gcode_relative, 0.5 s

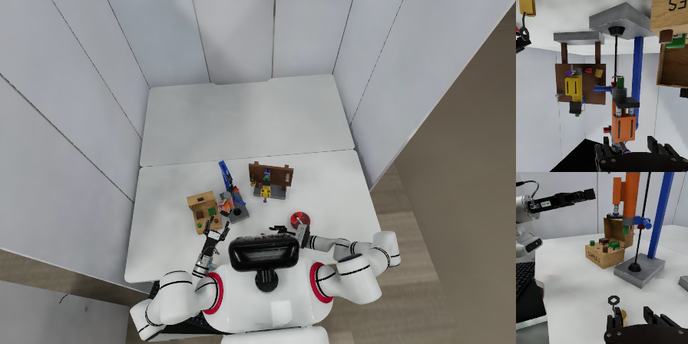R 281 -50 63, 40 81 -43, 90 -43 2, 38. L 300 161 223, 88 -42 20, 43 90 -1, 62. Camera -112 20 1326, 49 -3 -87, -10 -100 -2

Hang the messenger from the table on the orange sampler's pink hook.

T1 G91 G1 X-8.2 Y-2.8 Z-24.3 A-0.6 B0.6 C1.0 S37.6
T2 G91 G1 X0.0 Y0.0 Z0.0 A0.0 B0.0 C0.0 S62.4
